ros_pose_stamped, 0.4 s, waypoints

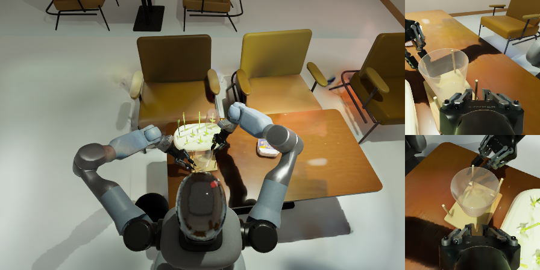R 500 -70 65, -30 40 -87, 80 60 0, 21. L 408 35 65, -32 -73 -60, -92 40 0, 22. Camera -174 7 1234, 56 -1 -83, 0 -100 1
right_pose: {position: {x: 0.4996, y: -0.0700, z: 0.0652}, orientation: {x: -0.434, y: -0.863, z: -0.115, w: 0.232}}
right_gripper: {position: 0.0206}
left_pose: {position: {x: 0.4078, y: 0.0346, z: 0.0649}, orientation: {x: 0.492, y: -0.747, z: 0.244, w: 0.375}}
left_gripper: {position: 0.0219}

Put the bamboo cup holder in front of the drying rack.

right_pose: {position: {x: 0.5144, y: -0.0905, z: 0.1114}, orientation: {x: -0.434, y: -0.863, z: -0.116, w: 0.232}}
right_gripper: {position: 0.0219}
left_pose: {position: {x: 0.4247, y: 0.0732, z: 0.0982}, orientation: {x: 0.490, y: -0.748, z: 0.247, w: 0.373}}
left_gripper: {position: 0.0222}
